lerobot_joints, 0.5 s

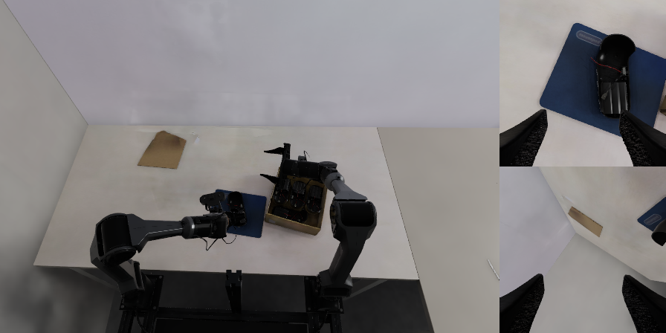R joints 0 107 -62 87 58 19, 406 -103 190, 38 85 -36, -82 13 -55, 78. L joints -65 93 -55 40 49 -105, 220 48 113, 47 0 -88, 22 -97 11, 72. Camera -166 -36 1053, 54 -1 -84, 2 -100 2
{"right_j1.pos": 0.2, "right_j2.pos": 106.8, "right_j3.pos": -61.8, "right_j4.pos": 87.2, "right_j5.pos": 58.0, "right_j6.pos": 19.2, "right_grip.pos": 78, "left_j1.pos": -65.5, "left_j2.pos": 93.0, "left_j3.pos": -55.0, "left_j4.pos": 39.6, "left_j5.pos": 48.9, "left_j6.pos": -105.0, "left_grip.pos": 72}

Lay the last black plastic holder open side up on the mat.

{"right_j1.pos": 0.2, "right_j2.pos": 106.8, "right_j3.pos": -61.8, "right_j4.pos": 87.2, "right_j5.pos": 58.0, "right_j6.pos": 19.2, "right_grip.pos": 79, "left_j1.pos": -66.0, "left_j2.pos": 92.2, "left_j3.pos": -55.1, "left_j4.pos": 39.7, "left_j5.pos": 48.8, "left_j6.pos": -105.2, "left_grip.pos": 72}
